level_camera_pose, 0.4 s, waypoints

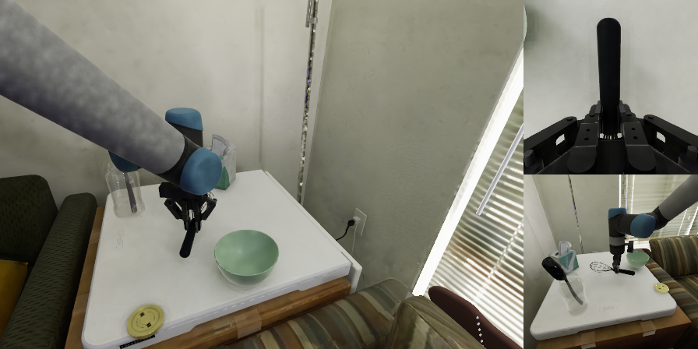R -162 435 552, 0 100 0, -100 0 -1, 15. Camera 492, 2 45 89, 100 -5 0
R459609388500600500400500499015

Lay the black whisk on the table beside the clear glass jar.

R429610388499600500409500542000
